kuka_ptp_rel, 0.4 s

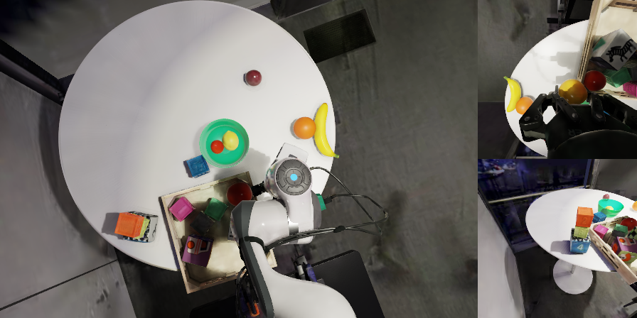R joints 16 2 -28 -136 3 140 -15, 496 -101 132, 3 1 -100, -4 100 1, 59. Camera 471 9 1160, 12 -4 -99, -34 -94 0

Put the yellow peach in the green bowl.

PTP_REL {A1 1.31, A2 6.05, A3 1.76, A4 7.45, A5 3.11, A6 -2.09, A7 1.40}
GRIP(18.6)
